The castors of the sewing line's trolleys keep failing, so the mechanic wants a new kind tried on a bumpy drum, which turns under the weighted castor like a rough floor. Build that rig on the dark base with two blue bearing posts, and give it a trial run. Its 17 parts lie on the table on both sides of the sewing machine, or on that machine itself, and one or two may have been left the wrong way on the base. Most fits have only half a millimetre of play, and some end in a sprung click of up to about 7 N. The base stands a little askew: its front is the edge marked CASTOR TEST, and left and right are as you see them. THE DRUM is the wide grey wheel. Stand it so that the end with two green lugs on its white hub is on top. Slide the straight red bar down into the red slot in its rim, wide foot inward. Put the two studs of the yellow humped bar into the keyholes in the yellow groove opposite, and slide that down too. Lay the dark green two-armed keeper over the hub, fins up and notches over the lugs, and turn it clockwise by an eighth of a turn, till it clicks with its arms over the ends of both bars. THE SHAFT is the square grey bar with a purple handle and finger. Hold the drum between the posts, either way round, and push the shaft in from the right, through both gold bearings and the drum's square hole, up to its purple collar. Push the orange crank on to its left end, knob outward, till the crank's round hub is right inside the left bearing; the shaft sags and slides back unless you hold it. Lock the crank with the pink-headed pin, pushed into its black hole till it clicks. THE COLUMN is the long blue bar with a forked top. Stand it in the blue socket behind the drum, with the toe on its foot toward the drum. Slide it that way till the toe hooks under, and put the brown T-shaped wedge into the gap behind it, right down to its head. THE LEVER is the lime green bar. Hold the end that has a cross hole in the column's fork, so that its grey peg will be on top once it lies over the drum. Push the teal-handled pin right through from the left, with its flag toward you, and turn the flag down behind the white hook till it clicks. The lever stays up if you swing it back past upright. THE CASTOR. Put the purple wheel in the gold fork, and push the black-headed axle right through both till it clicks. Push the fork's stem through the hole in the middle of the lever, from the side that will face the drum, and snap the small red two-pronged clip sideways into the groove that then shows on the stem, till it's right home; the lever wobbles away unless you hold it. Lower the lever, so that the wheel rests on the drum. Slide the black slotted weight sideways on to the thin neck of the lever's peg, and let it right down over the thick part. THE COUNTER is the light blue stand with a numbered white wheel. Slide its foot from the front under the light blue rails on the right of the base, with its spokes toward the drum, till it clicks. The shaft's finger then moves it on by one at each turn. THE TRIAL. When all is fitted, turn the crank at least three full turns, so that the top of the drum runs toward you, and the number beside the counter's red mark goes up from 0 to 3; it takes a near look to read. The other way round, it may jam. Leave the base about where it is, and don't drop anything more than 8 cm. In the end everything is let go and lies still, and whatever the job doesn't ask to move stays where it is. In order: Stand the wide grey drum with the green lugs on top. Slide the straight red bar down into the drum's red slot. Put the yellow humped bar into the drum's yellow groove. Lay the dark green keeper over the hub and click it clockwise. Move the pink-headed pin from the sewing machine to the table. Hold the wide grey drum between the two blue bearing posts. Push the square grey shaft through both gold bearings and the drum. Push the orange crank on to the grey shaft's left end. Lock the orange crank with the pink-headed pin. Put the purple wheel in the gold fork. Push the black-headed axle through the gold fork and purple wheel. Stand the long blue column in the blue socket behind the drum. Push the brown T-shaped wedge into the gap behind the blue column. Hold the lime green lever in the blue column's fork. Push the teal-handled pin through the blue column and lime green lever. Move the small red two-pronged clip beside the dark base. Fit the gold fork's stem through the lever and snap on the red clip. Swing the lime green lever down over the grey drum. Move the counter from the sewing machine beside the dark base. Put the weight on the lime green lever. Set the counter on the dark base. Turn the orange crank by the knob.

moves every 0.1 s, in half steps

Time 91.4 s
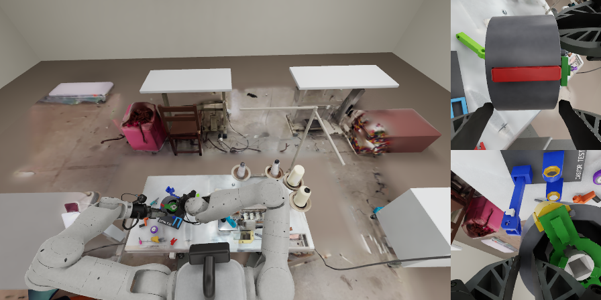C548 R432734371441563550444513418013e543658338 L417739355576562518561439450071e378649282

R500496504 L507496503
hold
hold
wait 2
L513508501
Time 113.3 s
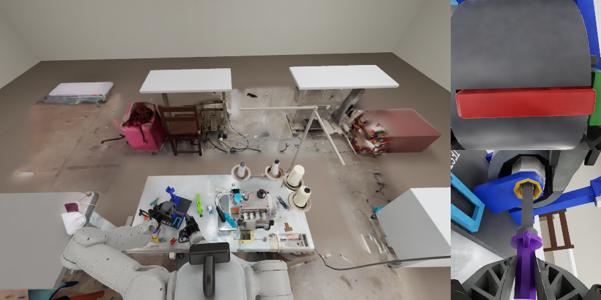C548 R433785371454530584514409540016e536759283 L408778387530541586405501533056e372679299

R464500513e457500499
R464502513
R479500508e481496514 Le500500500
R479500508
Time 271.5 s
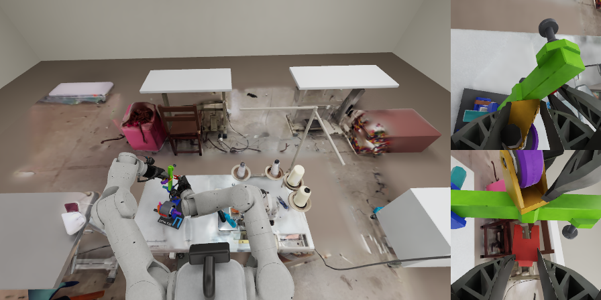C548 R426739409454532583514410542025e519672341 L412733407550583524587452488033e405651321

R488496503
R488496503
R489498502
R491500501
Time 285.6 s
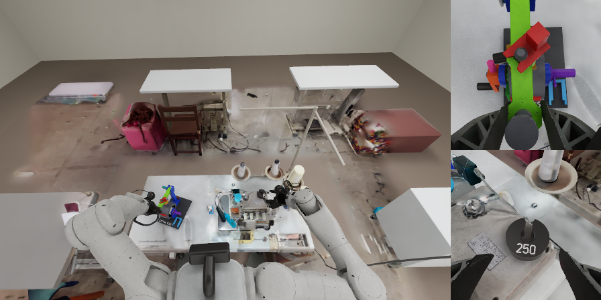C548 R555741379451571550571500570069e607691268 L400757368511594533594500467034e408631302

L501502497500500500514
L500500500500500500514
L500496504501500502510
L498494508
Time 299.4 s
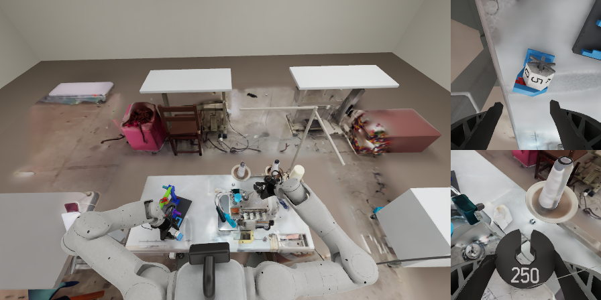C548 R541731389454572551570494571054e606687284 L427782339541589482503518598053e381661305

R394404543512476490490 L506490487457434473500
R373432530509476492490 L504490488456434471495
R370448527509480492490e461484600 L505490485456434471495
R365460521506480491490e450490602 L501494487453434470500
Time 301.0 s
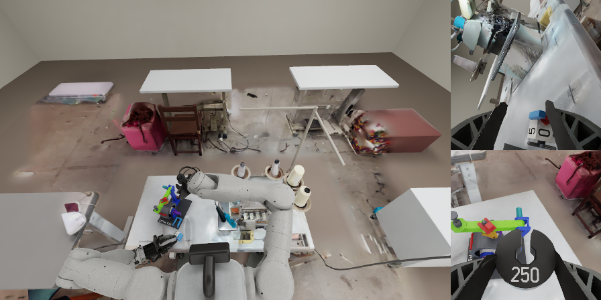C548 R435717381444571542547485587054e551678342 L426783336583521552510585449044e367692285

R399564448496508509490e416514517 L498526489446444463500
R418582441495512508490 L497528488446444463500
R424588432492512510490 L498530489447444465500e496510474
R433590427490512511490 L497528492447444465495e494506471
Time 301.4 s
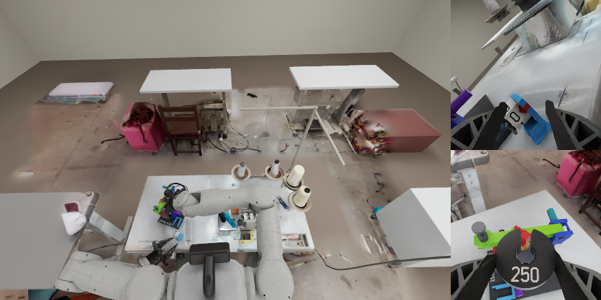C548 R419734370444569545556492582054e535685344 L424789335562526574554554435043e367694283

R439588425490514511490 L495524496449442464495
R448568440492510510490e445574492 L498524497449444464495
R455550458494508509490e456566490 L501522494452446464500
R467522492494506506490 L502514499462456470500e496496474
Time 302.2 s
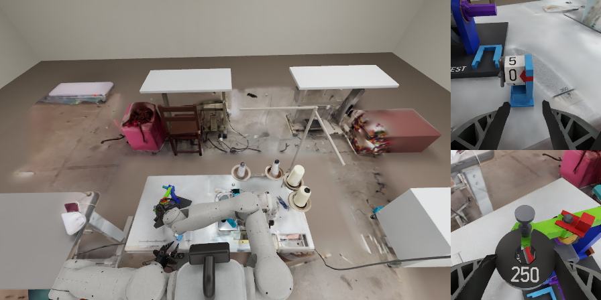C548 R407750361444569545562499578054e522699342 L423796334531551581593500465038e366693277

R495488503
R497488502
R497486502
R497490502
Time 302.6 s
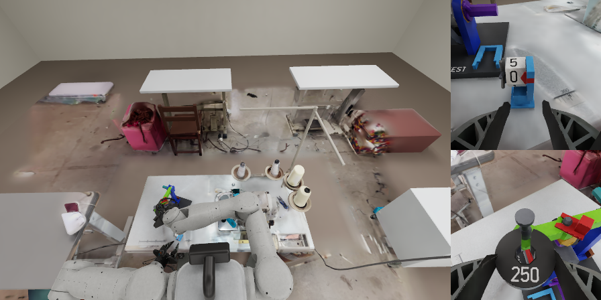C548 R406749361443569545562500578054e522698342 L423796334530551581594500465038e366693276

R498494501
hold
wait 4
R498500501504500502490
R497502502507500503490
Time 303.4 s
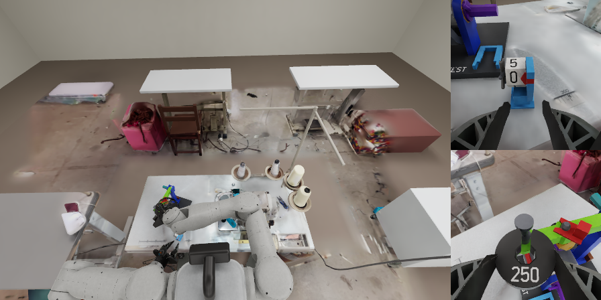C548 R406747361442567547562499578054e522698342 L423796334530551581594500465038e366693276

R497508502
R492506505
R490502506
R492502505
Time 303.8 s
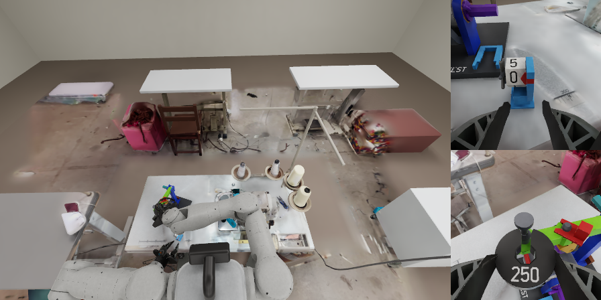C548 R404748362442566547562499579054e521698342 L423796334530551581594500465038e366693276

R496502505
R498502504
R500502504
R500502504
R500502504
R500502504
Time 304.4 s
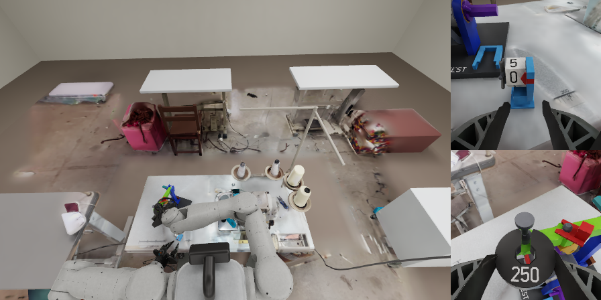C548 R404748362442566547562499579054e521698342 L423796334530551581594500465038e366693276

hold
hold
hold
hold
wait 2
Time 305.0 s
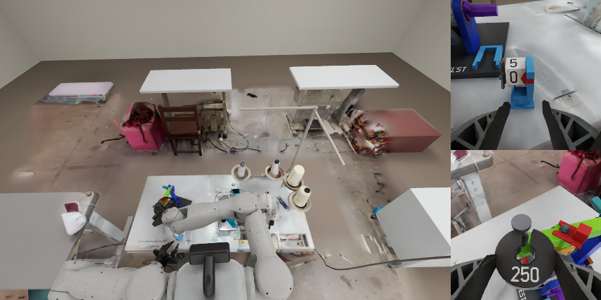C548 R404748363442566548562498578054e521698342 L423796334530551581594500465038e366693276

R499498494
R500500496
R494498499
R490498504
R486498508
R483498511
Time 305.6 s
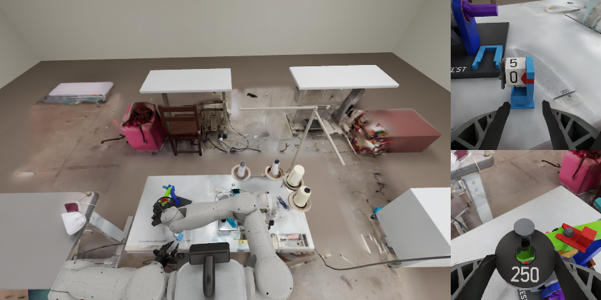C548 R402749364442567547562499578054e519698342 L423796334530551581594500465038e366693276

R481496514
R483494518
R485494514
R487494513
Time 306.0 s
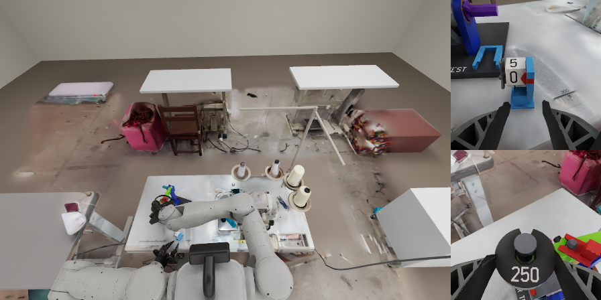C548 R400748366442567547562499578054e517698341 L423796334530551581594500465038e366693276

R491496508
R495496503
R497496499
R498496501
R498496501
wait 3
R500504500
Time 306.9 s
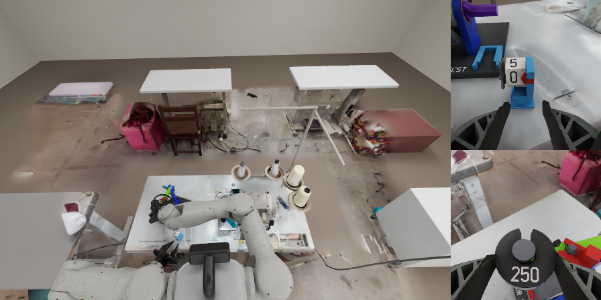C548 R399748367442566547562498578054e516698341 L423796334530551581594500465038e366693276

R498510501497500499490
R498516501
R499522498496502498490
R501520497
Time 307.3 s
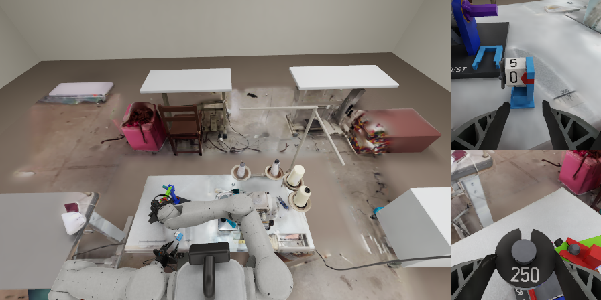C548 R398750367442567547562499578054e515698341 L423796334530551581594500465038e366693276

R502518499
R503512501
R502508499
R502506499
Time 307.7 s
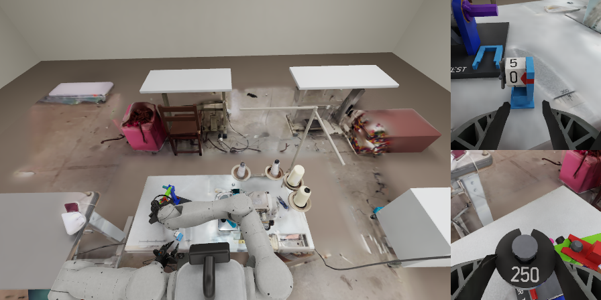C548 R398751367443567546562499578054e515699340 L423796334530551581594500465038e366693276

R502506499
R503506501
R503506501
R503504501
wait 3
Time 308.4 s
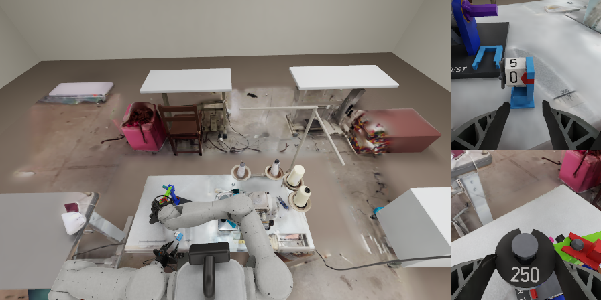C548 R398752367443568546563499578054e515699340 L423796334530551581594500465038e366693276

R501498502500500500514
R499496503501500502514
R499496503501500502511
hold
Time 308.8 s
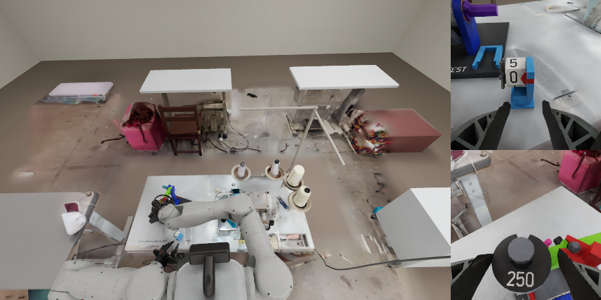C548 R398751368443567547563499578066e515699341 L423796334530551581594500465038e366693277

R498500497
R498500497
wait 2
L503504505
L504508510500502500500
L507514519
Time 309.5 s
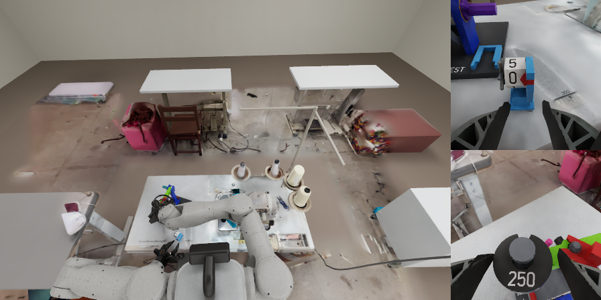C548 R398751368442567547563499578067e515699341 L423797336531551581594499465038e366694280

L509516525
L511514521
L510512515
L505508508500502500472e501508502
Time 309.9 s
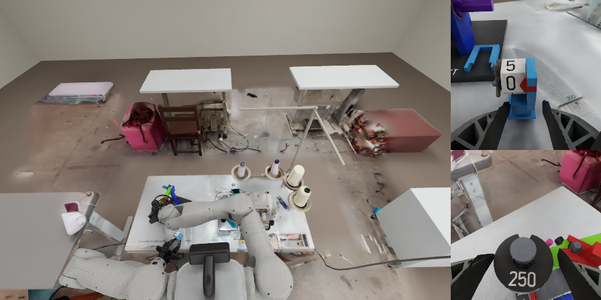C548 R398751367442567547563499578067e515699341 L425799340531551580593499464032e368696286

L502502503502502499472e499504491
L494502499500498500483
L497502499500500500487
L497502499501500502487
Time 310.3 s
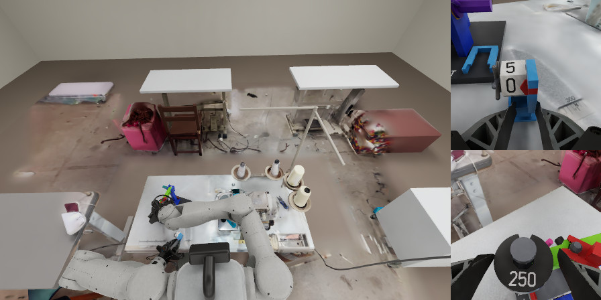C548 R398751367442567547563499578067e515699341 L425799340532550580593499464023e367696285

L497502499501500502487
hold
hold
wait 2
R507490493 L500490500
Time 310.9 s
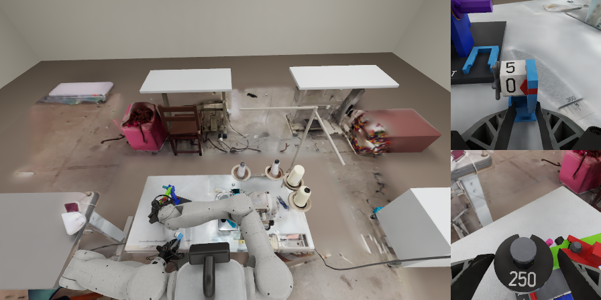C548 R398751367442567547563500578067e516699341 L425799340532550580593500464023e367696284

R516482488 L500478500
R535464476 L476468515
R548452468501500497500 L455462533502498499490
R558498454511480479500 L438472548504494500490
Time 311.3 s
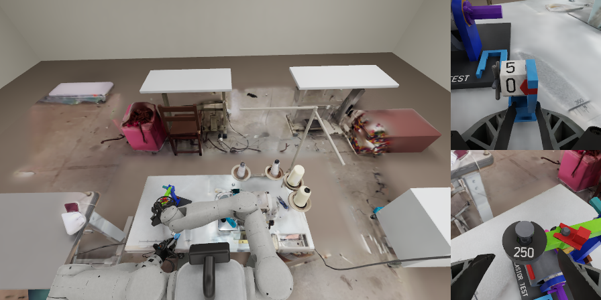C548 R406746361444569546560496580067e521697342 L420796342532552579593499463023e365692274

R565550450518464461500 L437482554506494499490
R579588446522456448500e519490504 L467500542
R581592445525454446500e508488502 L491508531
R583600441524454445495 L510506515
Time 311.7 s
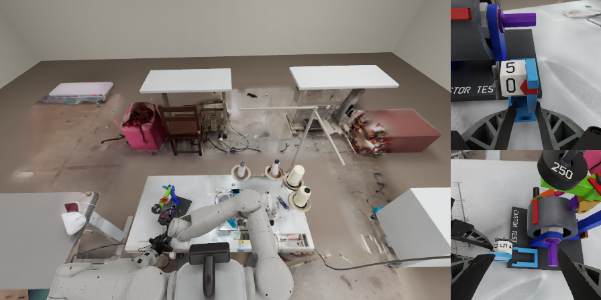C548 R421762349457580542526467591066e524693343 L413796349530550581594500465023e365692274

R582600442526452444495 L507502503e501504502
R571586448523456450500 Le499504491
R562574456518464458500e450456489
R541550472512476471500e451450486
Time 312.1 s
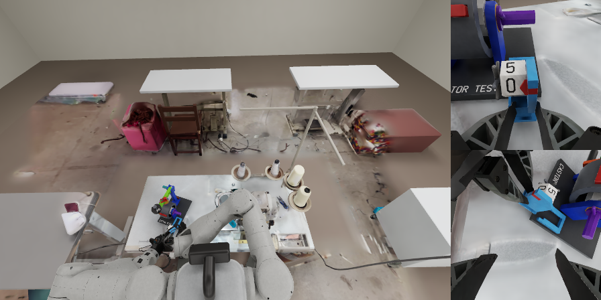C548 R434778339472586543487452587062e517687342 L413796349530551581594500465023e365692275

R529530489510484482500 L503496501
R513514499505494492500 L503498501
R506506499e490488495
Re491488496
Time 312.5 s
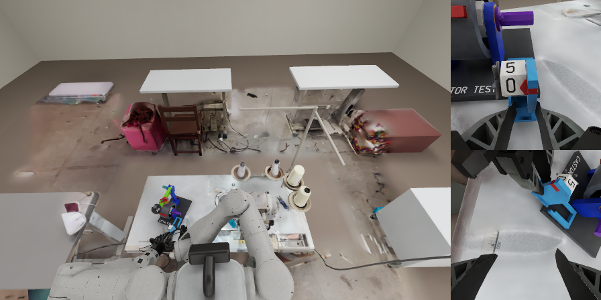C548 R437781338475586544480450584062e513683341 L414796349531550581594500465023e365692275

R500500504
hold
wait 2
L500500504
L503502508
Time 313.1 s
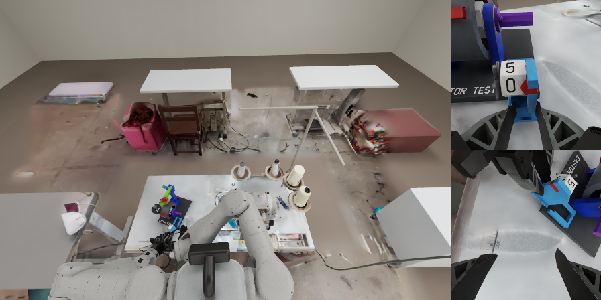C548 R437781338475586545480450584062e513683341 L414796350531550581593500465023e365692275

L500502507
hold
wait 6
L501500502
L502500503
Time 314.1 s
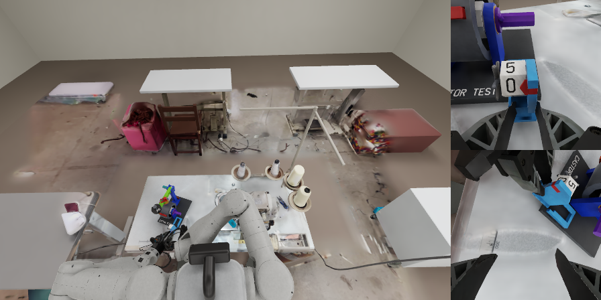C548 R437781338475586545480450584062e513683341 L414796350531550581594500465023e366692276

L501498506
L500500504
L503500505
L503500505
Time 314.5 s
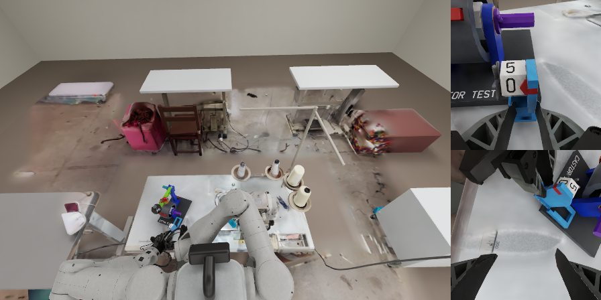C548 R437781338475586545480450584062e513683341 L415796351531550581593500465023e366692277

L502502503
L500500504
hold
hold
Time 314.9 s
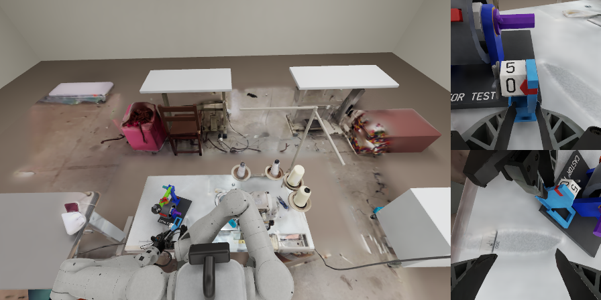C548 R437781338475586545480450584062e513683341 L415796352531550581594500465023e366692278

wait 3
L501500502
L502500503
L501500506
L503500508
L503500508
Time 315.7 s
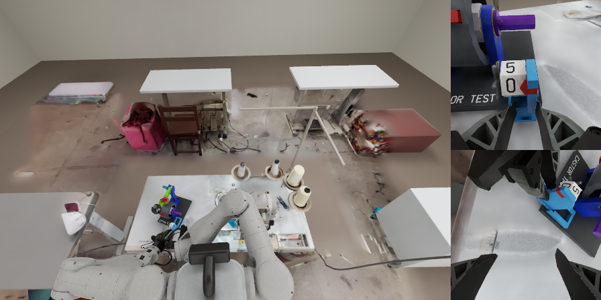C548 R437781338475586545480450584062e513683341 L415796353531550581594499465023e366693279

L504500510
L503500508
L501500506
hold
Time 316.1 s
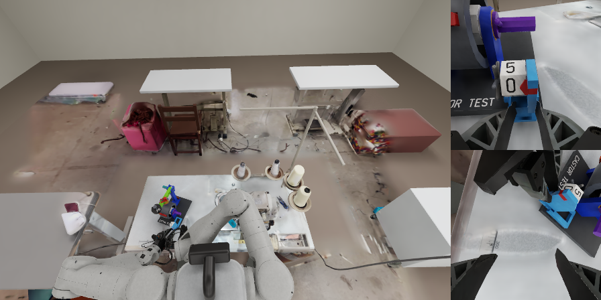C548 R437781338475586545480450584062e513683341 L416796354531550581594499465023e366693280

hold
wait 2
L500500504
L503500508
L504500514
